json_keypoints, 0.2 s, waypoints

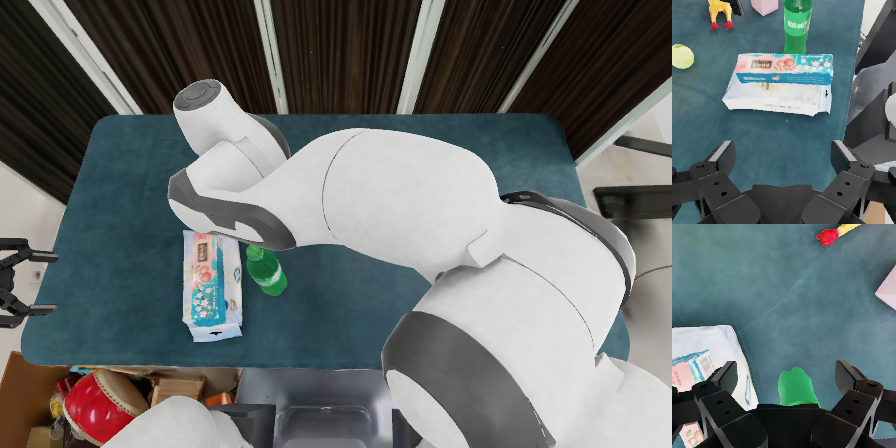R 461 171 171, -7 -6 -100, -3 -100 6, 85. L 275 487 263, 19 -58 -79, -95 -30 0, 85. Camera 124 -15 877, 41 2 -91, 3 -100 -1
{"right": {"points": [469.4, 177.2, 291.0, 462.6, 222.8, 168.5, 459.6, 118.3, 174.5]}, "left": {"points": [252.4, 557.3, 357.7, 225.0, 471.5, 262.6, 324.9, 503.5, 262.9]}}

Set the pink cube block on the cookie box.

{"right": {"points": [482.9, 113.4, 282.2, 486.3, 161.6, 160.4, 466.9, 58.5, 164.4]}, "left": {"points": [252.1, 557.3, 357.7, 224.7, 471.6, 262.6, 324.6, 503.5, 262.8]}}
